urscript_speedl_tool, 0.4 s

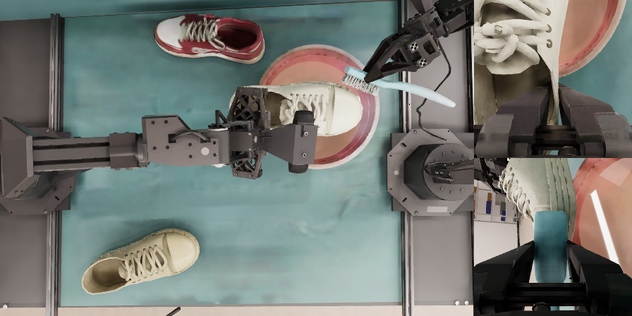R 243 641 174, -81 31 -51, 11 92 37, 31. L 51 663 82, 35 91 23, -5 27 -96, 3. Camera 854, 0 100 3, 100 0 0

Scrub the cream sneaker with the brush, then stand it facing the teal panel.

speedl(in_tool([0.001, -0.002, 0.000, 0.00, 0.00, -0.01]), a=5) # right
rq_move(255) # right
speedl(in_tool([0.001, 0.001, 0.002, 0.00, 0.00, 0.00]), a=5) # left
rq_move(255) # left
